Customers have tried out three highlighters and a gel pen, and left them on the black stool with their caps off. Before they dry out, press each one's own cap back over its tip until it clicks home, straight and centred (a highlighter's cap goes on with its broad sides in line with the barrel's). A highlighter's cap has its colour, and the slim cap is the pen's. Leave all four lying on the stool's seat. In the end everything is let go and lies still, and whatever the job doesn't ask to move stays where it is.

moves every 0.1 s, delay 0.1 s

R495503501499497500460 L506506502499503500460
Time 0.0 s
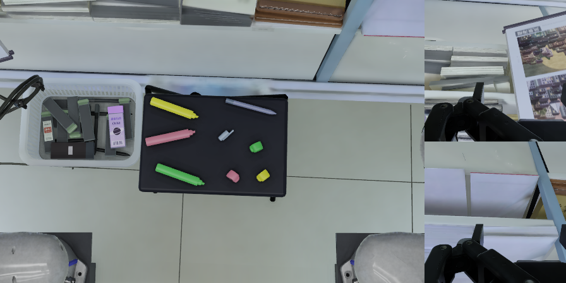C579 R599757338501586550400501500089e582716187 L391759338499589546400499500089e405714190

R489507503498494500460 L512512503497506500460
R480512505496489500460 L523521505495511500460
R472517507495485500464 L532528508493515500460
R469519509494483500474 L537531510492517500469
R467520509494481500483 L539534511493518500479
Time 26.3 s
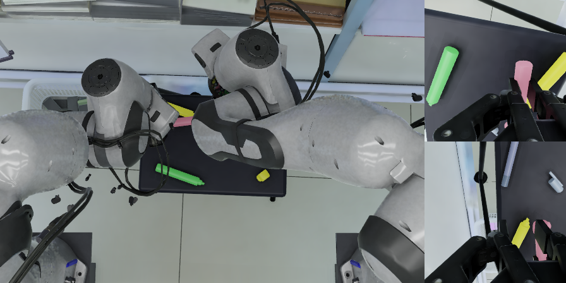C579 R495831336481598504490502401039e563692266 L469843324521598500486502599017e419690265

R513504474496520492500 L490514486503494501490
R516506470495523491500 L493513496503497501490
R518508467494524491500 L494513501503499501490
R522507463494524492500 L495510504503500502490
R525507461494525493500 L497508506504500502490
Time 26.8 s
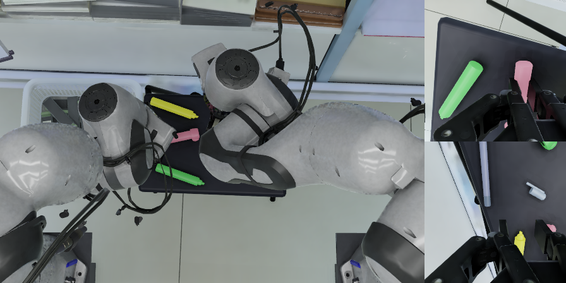C579 R498834329493600505465502406039e564692265 L467848317521598501479503598017e423691265

R530506457494525495500 L497504506504500501490
R533505454494525496500 L497502505503500501490
R536504452495523497500 L496500505503500501514
R536503451496522498500 L495500505503500501505
R530501457497518500500 L495500505503500501505
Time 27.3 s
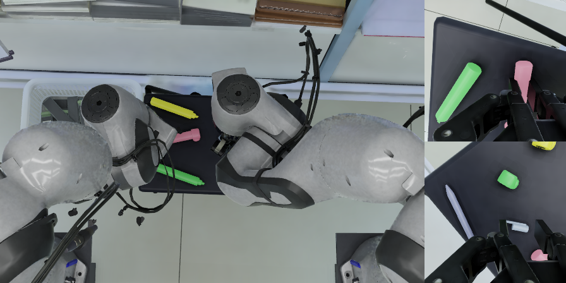C579 R507839317501600502439502421039e568690263 L467849317521598502479503598021e426692266

R526500460497515501500 L495500505503500501506
R522499465498512502500 L496500504503500501509
R520500470499511502500 L497500502502500501506
R519500474500509502500 L498500500
R517499478500508502500
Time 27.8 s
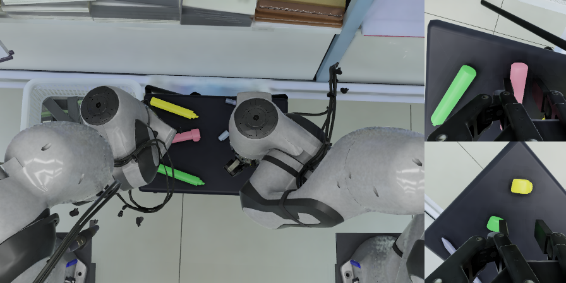C579 R515840306502600500426501433039e575689261 L466849319520598504479500598031e426692267

R515499482500506502500
R513498485500505502500
R512498486500505502500
R511499487500504502500
R511499487500504502500
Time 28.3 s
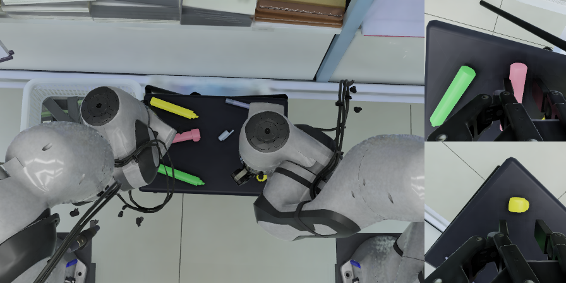C579 R519841302501600500421501438039e579688259 L466850319520598504479500598031e427692267

R510499488500504502500
R509498490500503501500
R507498492
R506498494
R505498495
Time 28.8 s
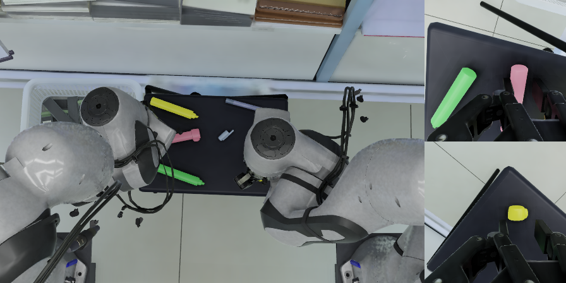C579 R520841300501600501420501441039e581688258 L466850319520598504479500598031e427692267

R505498496
R505498496
R505498496
R504498497
R502499498
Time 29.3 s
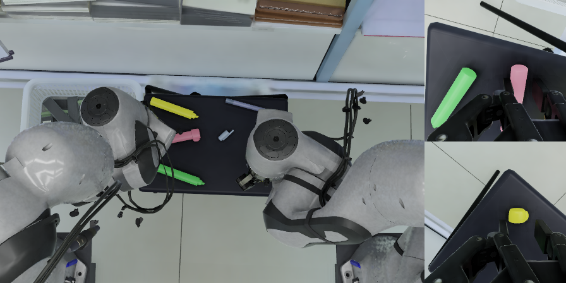C579 R521841299501600500419501441039e582688257 L466850319520598504479500598031e427692267

hold
hold
hold
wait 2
L500492500
L500484500
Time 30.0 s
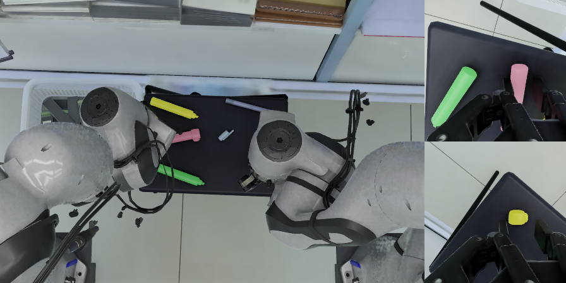C579 R522841298500600500419500441039e584688257 L466849319520598504479500598031e426692266

L502477506500503499500
L503472511500505497500
L506473521499511493505
L508478526498515491505
L506485524498514492500
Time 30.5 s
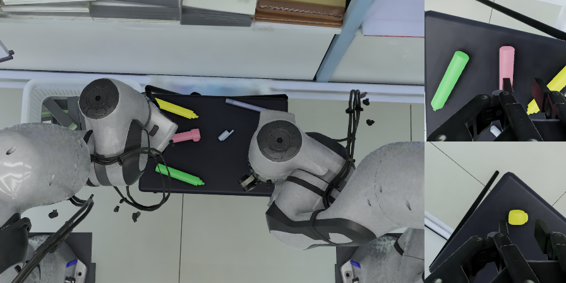C579 R522841298500600500419500441039e584688257 L468842322522597505485498599034e418690264

L508492526498516492500
L508498526497518492500
L508501524497517493500
L505504525497517493500
L503506524498516493500
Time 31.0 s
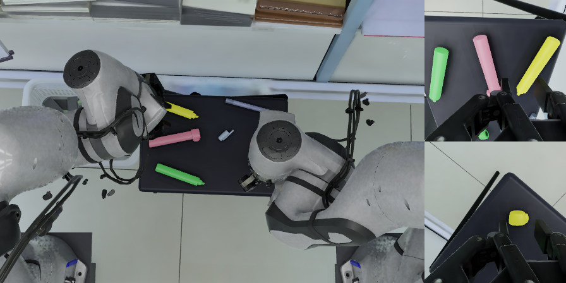C579 R522841298500600500419500441039e583688257 L470838329532595500504499600036e416689265

L502507522498515493500
L501506519498512494500
L500506517497513494500
L499505516497514493500
L497505516497515493500
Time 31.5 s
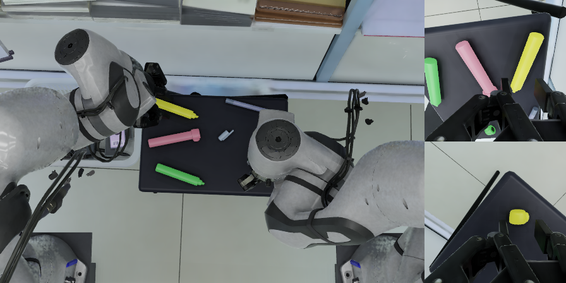C579 R522841299500600500419501441039e583688257 L470838333537593494519499598036e418690268

L496505516497513493500
L496505514497511494500
L498505512498508496500
L499505510498505497500
L500505508499503498500
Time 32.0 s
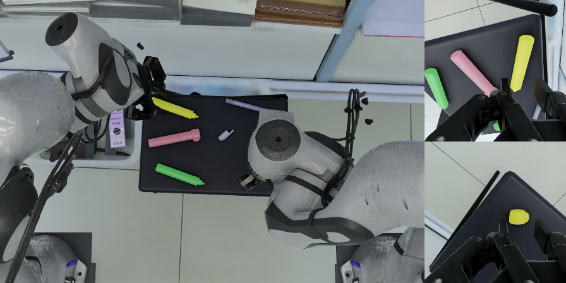C579 R522841299500600500419501441039e583688257 L469838335541590486532500595036e419691271

L500505508499503498500
L499504508499502498500
L499504508
L499503506
L500502503
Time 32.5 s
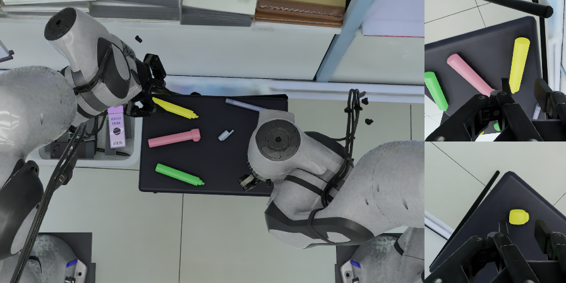C579 R522841299500600500419501441039e583688257 L469839337543589485535500594036e420692273

hold
hold
L501499498
L501498498
L501499498
L500499498
L500499498
L500499498
L500499498
L500499498
L500499498
L500499498
L500499498
L500499498
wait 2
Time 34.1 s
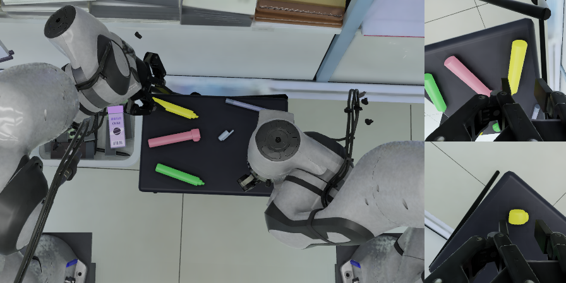C579 R522841299500600500419501441039e583688257 L469839337543589484535500594036e421693274

hold
hold
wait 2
R500505499 L500506501
R499511498 L501512501
R500516497 L500517501
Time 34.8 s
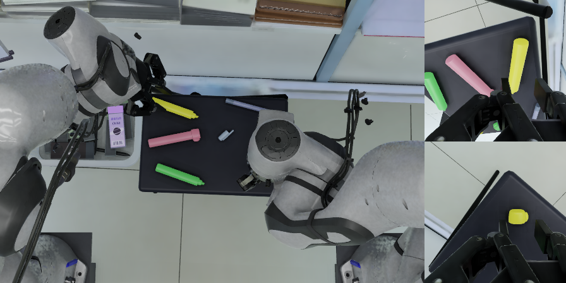C579 R521841299500600501419500441039e582688257 L469839337544589484535500594036e421693274

R502521497 L499523502
R503522498 L497525504
R503521500 L497524506
R503518501 L498521508
R503515501 L499518510
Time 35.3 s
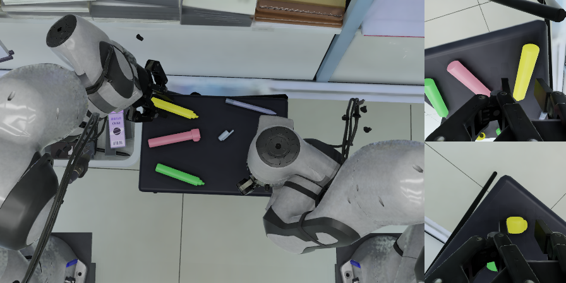C579 R521846297499600500418500442039e576688259 L470844335544588484534500594036e424694276

R503512502 L499515510
R502509503 L499513511
R502507503 L498511510
R501505503 L498509510
R501503503 L498508510
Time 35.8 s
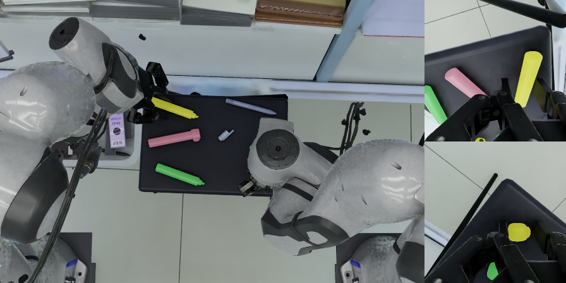C579 R522849297500600500418500442039e571689261 L470847335544588483535500594036e427695278

R501503503 L499507510
R501502503 L499506510
R501502503 L499506508
R500502503500499500462 L499505506500500501465
R500501503500499500462 L500503503500500501465
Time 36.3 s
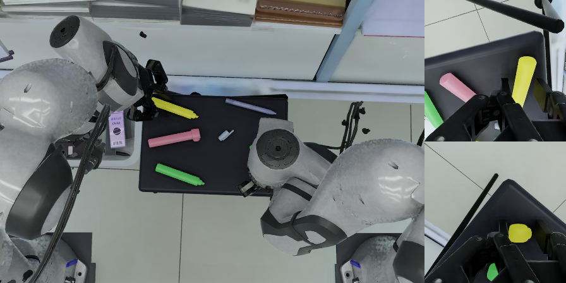C579 R522850297500600500419500441039e571689261 L469848336543589484535500594036e427696279

R500501502500500500465 L500501501500500501468
R500500501500500500475 L500499500500500500478
R500500500500500500479 L500499499500500500484
R501500500500500500479 L500499499500500500484
R501500500500500500479 L500499499500500500484
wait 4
R500492499 L499491499
R500485499 L499484499
R494476507500497501490 L501473499500499502490
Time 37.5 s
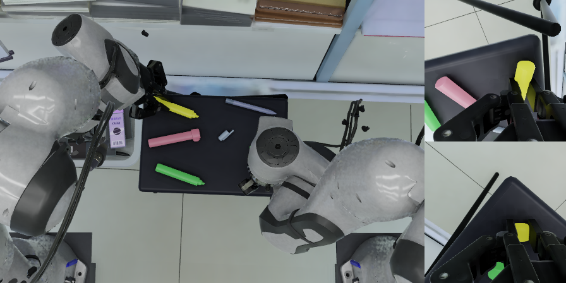C579 R522850298500600500420500441022e570689261 L469849338543589484535500594017e428697280

R489468515501495501490 L502463498501497504490
R483467526502492502490 L503460497502495506490
R480469534502488502490 L505460494503493508490
R480474539503485502490 L505463492503492509490
R487482530502488500490 L503473490502494507490
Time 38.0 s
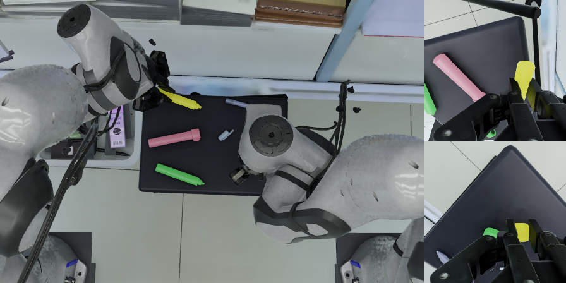C579 R515842305496600503426499433022e575689260 L471839340537592488531499595017e422693274

R486488530502487501490 L505478491501493508490
R484493532502485501490 L506481491502492510490
R484496531501485501490 L507484492502492510490
R482497534502482502490 L509487492502493508490
R481498533503481503490 L507490492501495506490
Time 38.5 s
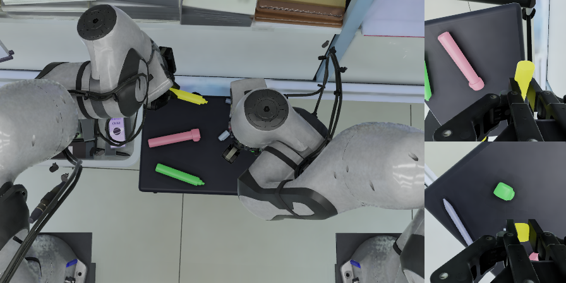C579 R509838316491599506439499421022e573689262 L475831340527596494524499597017e417690268

R484499527503484502490 L503494493500496505490
R486499526503484503490 L500496494500497503490
R488499523503484504490 L500497495
R489498522502484504490 L500498495
R492498515502488503490 L499498495
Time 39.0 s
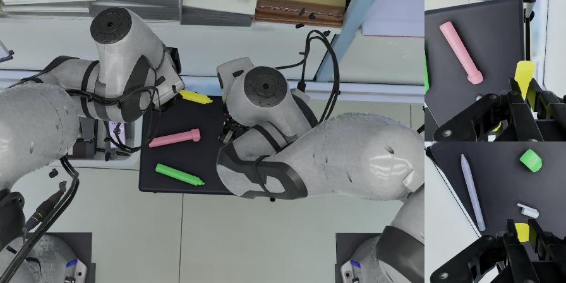C579 R504837326485599506457499410022e567691264 L477829339524597496520499598017e416690266

R493497513502489503490 L499499495
R493496511501489503490 L499499495
R493496511501489504490 L498499495
R493495511501489504490 L498499495
R494496508501492503490 L498499496
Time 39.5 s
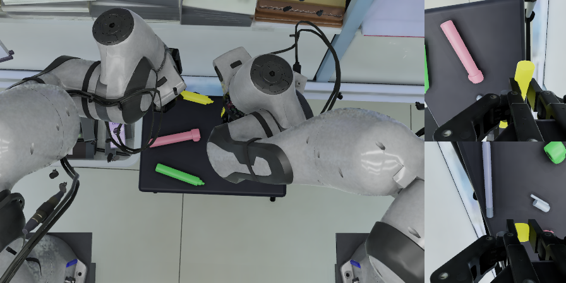C579 R503837330481598506471500404022e564691265 L477829339523597496519500598017e416690266

R494496506500493502490 L498499497
R493496504500493502490 L498499499
R492496503499494502490
R492496502499496502490
R493497500
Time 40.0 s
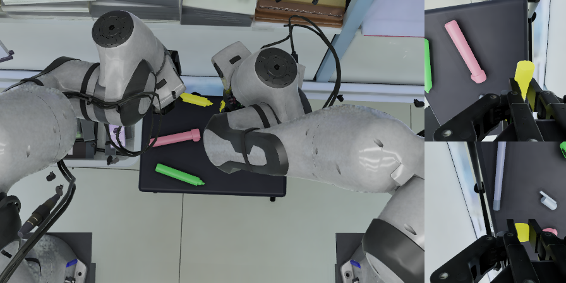C579 R502836333478597506479502402022e564692266 L477829338523597496519500598017e415689265

R494498499
R495498498
R495498498
R496497498
R496497498
